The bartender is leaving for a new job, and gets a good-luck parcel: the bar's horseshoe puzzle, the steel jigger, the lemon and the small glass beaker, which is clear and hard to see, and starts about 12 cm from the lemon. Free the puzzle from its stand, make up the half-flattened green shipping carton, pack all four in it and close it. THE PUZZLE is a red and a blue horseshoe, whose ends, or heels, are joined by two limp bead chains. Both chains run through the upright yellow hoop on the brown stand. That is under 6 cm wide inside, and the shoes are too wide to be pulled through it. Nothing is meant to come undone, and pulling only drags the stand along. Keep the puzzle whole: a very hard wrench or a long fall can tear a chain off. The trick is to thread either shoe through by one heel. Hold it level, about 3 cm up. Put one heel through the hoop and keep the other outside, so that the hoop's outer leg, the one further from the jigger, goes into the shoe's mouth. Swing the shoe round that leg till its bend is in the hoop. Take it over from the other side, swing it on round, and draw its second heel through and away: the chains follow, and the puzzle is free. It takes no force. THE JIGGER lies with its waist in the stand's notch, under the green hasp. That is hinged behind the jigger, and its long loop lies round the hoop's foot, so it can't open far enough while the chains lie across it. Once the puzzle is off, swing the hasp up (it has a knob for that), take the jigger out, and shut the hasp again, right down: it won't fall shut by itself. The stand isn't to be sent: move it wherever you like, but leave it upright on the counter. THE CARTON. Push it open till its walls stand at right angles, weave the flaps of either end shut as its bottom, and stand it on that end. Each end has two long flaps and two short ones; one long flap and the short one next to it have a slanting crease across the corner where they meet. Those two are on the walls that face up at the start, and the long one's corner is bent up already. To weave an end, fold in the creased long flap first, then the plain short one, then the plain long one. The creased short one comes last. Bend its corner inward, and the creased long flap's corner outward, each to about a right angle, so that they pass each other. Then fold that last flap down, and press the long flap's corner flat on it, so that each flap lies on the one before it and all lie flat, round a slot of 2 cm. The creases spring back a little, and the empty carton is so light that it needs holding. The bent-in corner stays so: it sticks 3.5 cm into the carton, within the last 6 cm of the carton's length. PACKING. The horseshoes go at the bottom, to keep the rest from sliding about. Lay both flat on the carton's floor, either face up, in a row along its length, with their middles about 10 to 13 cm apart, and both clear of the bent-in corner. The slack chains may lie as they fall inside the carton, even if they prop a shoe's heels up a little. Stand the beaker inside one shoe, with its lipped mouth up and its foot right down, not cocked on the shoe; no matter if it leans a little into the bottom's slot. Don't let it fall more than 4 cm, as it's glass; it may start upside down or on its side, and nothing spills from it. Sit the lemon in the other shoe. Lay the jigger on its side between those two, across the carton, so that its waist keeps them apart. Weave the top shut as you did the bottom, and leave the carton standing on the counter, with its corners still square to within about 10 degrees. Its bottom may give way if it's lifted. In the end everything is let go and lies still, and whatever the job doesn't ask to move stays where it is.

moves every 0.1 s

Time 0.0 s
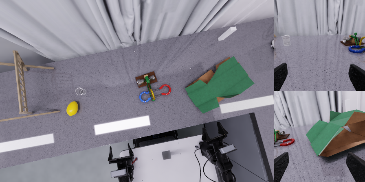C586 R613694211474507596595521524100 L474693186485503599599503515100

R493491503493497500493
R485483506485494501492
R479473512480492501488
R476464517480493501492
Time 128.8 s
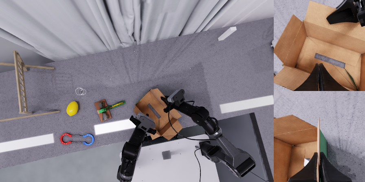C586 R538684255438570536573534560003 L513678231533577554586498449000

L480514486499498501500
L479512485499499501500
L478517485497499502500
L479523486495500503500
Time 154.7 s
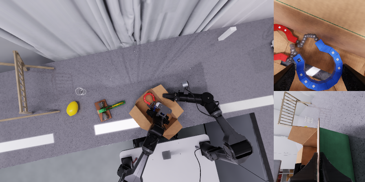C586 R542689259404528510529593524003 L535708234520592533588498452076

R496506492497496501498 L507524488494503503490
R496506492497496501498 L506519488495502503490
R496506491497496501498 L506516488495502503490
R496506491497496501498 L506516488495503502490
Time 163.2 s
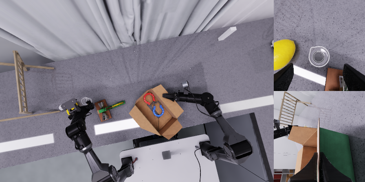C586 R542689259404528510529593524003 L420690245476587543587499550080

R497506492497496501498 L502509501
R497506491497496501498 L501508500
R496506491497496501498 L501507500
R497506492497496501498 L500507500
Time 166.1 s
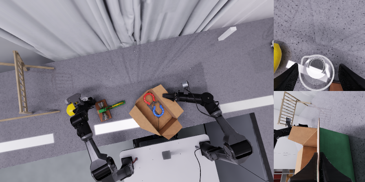C586 R542689258404528510529593524003 L418707251479590539587499549057

R497506492497496501498 L497497500501500501475
R497506492497496501498 L498497500501500500492
R497506492497496501498 L498497499500500500492
R497506492497496501498 L499498499500500500492
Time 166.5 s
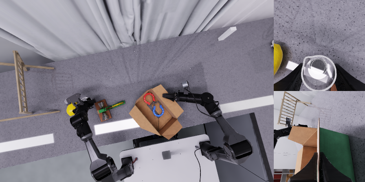C586 R542689258404528510529593524003 L418707251479589539587499550048

R496506492497496501498 L500498500
R497506492497496501498 L500498500
R497506492497496501498 L500498500
R496506492497496501498 L500498500
R497506492497496501498 L501498500
R497506492497496501498
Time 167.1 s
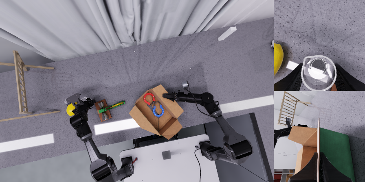C586 R542689258404528510529593524003 L418707251479590539587499549048

R496506492497496501498
R497506492497496501498
R497506492497496501498
R497506492497496501498
R497506492497496501498
R497506492497496501498
R497506492497496501498
R497506492497496501498 L501486500502500501490
R497506492497496501498 L501473499
R497506492497496501498 L502453497507500504490
R497506492497496501498 L503436495511500506490
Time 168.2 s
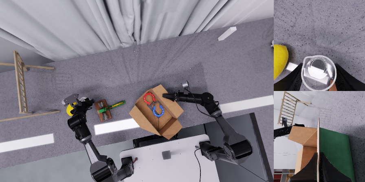C586 R542689258404528510529593524003 L418698250477588542587499549048

R497506492497496501498 L508433493512500506490
R497506492497496501498 L513436492512501506490
R497506492497496501498 L524453490509503504490
R497506492497496501498 L532467490507504502490
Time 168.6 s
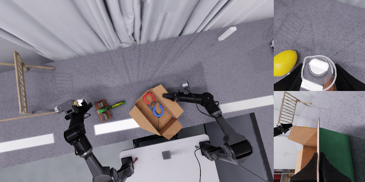C586 R542689258404528510529593524003 L422678247472580553588499548048

R497506492497496501498 L529482492504504500490
R497506492497496501498 L532494492503504499490
R497506492497496501498 L536500491502504498490
R497506492497496501498 L541502490502505498490
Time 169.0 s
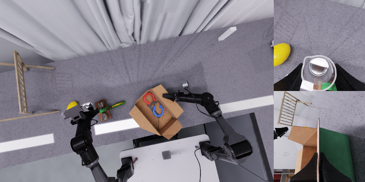C586 R542689258404528510529593524003 L433674242476579556590498543048

R497506492497496501498 L528501497502503499490
R497506492497496501498 L527501497502503499490
R497506492497496501498 L530503495502504498490
R497506492497496501498 L537505492501505498490
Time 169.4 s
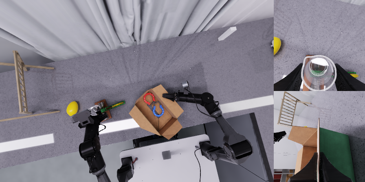C586 R542689258404528510529593524003 L444672238480579558592495538048

R497506492497496501498 L527504496501504499490
R497506492497496501498 L528504497501503499490
R497506492497496501498 L531506495501504499490
R497506492497496501498 L536507493501504498490
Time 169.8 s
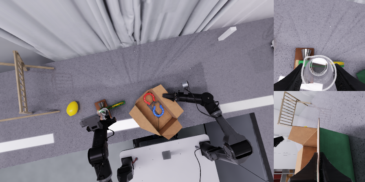C586 R542689258404528510529593524003 L456671234485579560594492533048

R497506492497496501498 L525507497501503499490
R497506492497496501498 L526507497500503499490
R497506492497496501498 L530508496500504499490
R497506492497496501498 L536509494500505499490
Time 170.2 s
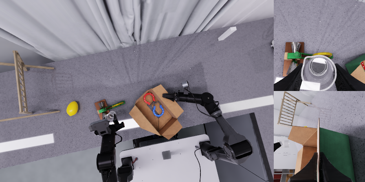C586 R542689258404528510529593524003 L467670229490578562595490528048

R497506492497496501498 L526509497499503500490
R497506492497496501498 L527509497499503500490
R497506492497496501498 L531510496499503500490
R497506492497496501498 L537512493498504499490
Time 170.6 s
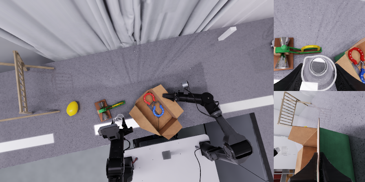C586 R542689258404528510529593524003 L478669225495577564596487523048

R497506492497496501498 L526512497498503500490
R497506492497496501498 L526512497497503500490
R497506492497496501498 L531512496497504500490
R497506492497496501498 L537513494497505500490
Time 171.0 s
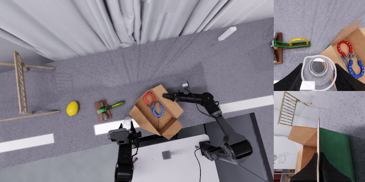C586 R542689258404528510529593524003 L489668221500577564597485518048

R497506492497496501498 L526513498497503501490
R497506492497496501498 L527513504497503502490
R497506492497496501498 L533513509497503502490
R497506492497496501498 L534513511497503502490
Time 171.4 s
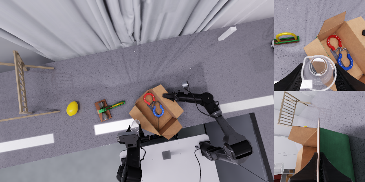C586 R542689258404528510529593524003 L499668219505577564598482513048

R497506492497496501498 L533514523497503502490
R497506492497496501498 L532516533497503503490
R497506492497496501498 L530516537497503504490
R497506492497496501498 L529517542497503504490
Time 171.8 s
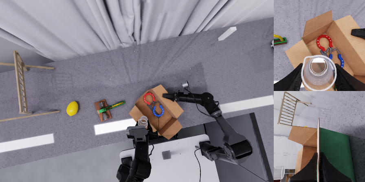C586 R542689258404528510529593524003 L509669225508578562598481510048

R497506492497496501498 L528516545498503504490
R497506492497496501498 L528516547498503504490
R497506492497496501498 L520515534498502504490
R497506492497496501498 L517519534498502504490
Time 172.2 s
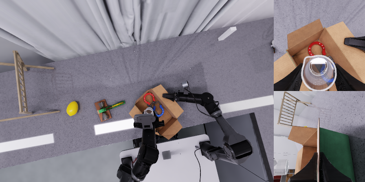C586 R541689258404528510529593524003 L516671236509579561598482509048

R497506492497496501498 L516523537497502504490
R497506492497496501498 L514523536497502504490
R497506492497496501498 L509529538497501504490
R497506492497496501498 L503532539497500505490
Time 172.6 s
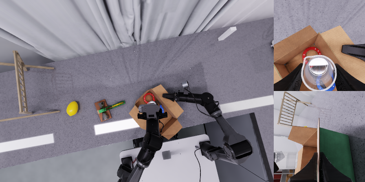C586 R541689258404528510529593524003 L521676246509581558598484508048

R497506492497496501498 L501528532497500504490
R497506492497496501498 L500531528497499505490
R497506492497496501498 L500533526497498506490
R497506492497496501498 L500526520498499505490
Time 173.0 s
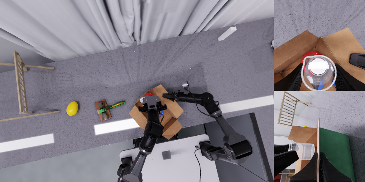C586 R541689258404528510529593524003 L522685253506584554599488509048

R497506492497496501498 L498527515498498506490
R497506492497496501498 L496526511498497506490
R497506492497496501498 L496525510498497506490
R497506492497496501498 L497520508499498505490
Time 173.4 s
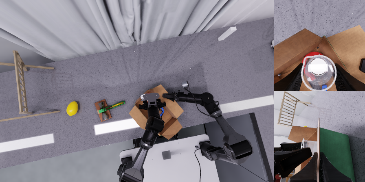C586 R541689258404528510529593524003 L521691255501586551599491512048

R497506492497496501498 L498519506499498505490
R497506492497496501498 L499519505499499505490
R497506492497496501498 L499520504498499506490
R497506492497496501498 L499520504498499506490
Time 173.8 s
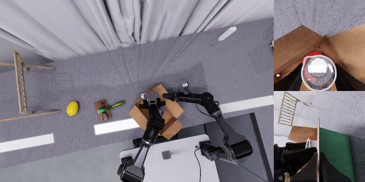C586 R541689258404528510529593524003 L521695256499587550599493514048

R497506492497496501498 L498519504498499506490
R497506492497496501498 L497518503498499506490
R497506492497496501498 L497517502498499506490
R497506492497496501498 L497515502498499505490
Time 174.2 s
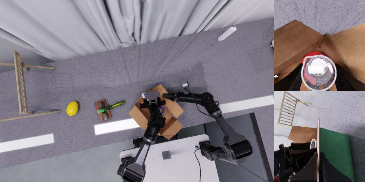C586 R541689258404528510529593524003 L521698256497588548599495515048

R497506492497496501498 L497513501499499505490
R497506492497496501498 L496511501499500505490
R497506492497496501498 L496509501499500505490
R497506492497496501498 L496509501499500504490
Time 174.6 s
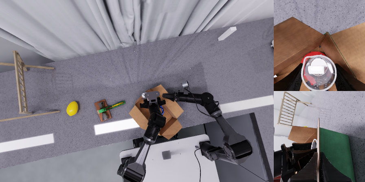C586 R541689258404528510529593524003 L521698256497588548599495515048

R497506492497496501498 L496509501499500504490
R497506492497496501498 L496509501499500505490
R497506492497496501498 L497508501499500504490
R497506492497496501498 L498506500
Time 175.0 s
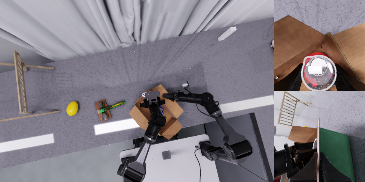C586 R541689258404528510529593524003 L521700257494588548599499515048

R497506492497496501498 L499503499
R497506492497496501498
R497506492497496501498
R497506492497496501498
R497506492497496501498
R497506492497496501498 L499500498
R497506492497496501498 L499500495
